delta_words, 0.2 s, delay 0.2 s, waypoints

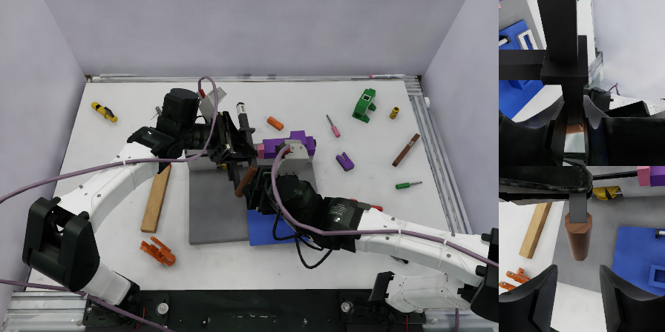R 12 736 386, -45 44 78, 86 44 26, 43. L -1 710 465, 86 43 27, 48 -87 -13, 16. Camera 954, 0 86 52, 100 0 0

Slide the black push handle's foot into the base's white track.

R left 11 down 12 away 21 ccw 1 tipright 1 open 1 L tipaway 0 close 16
